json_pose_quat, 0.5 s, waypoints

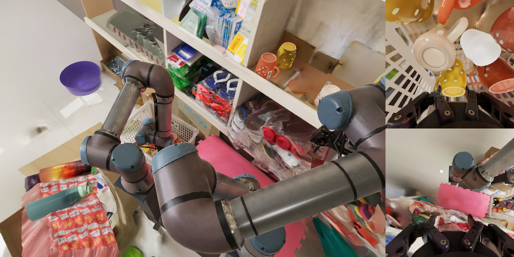R 253 -344 1077, 0 0 -100, -1 100 0, 88. L 299 334 314, -22 -60 -77, 94 -34 0, 60. Camera -248 -144 1723, 49 28 -82, 49 -87 0
{"right": {"position": [0.253, -0.344, 1.077], "rotation": [0.001, 0.005, -1.000, -0.002], "gripper": 0.088}, "left": {"position": [0.299, 0.334, 0.314], "rotation": [0.196, 0.770, 0.539, -0.281], "gripper": 0.060}}

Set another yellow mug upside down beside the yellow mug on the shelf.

{"right": {"position": [0.254, -0.344, 1.077]}, "left": {"position": [0.315, 0.336, 0.381], "rotation": [0.160, 0.756, 0.571, -0.277], "gripper": 0.019}}
